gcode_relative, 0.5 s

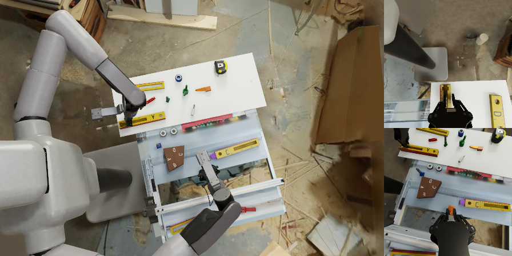R 521 -65 97, -9 49 -87, 99 17 0, 14. L 218 229 20, -34 0 -94, 0 100 0, 17. Camera 460 -84 1135, 4 18 -98, 97 -23 0

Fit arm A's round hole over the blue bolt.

T1 G91 G1 X0.0 Y0.0 Z0.0 A0.0 B0.0 C0.0 S0.0
T2 G91 G1 X-0.3 Y-0.1 Z-0.4 A0.0 B0.0 C0.0 S0.0
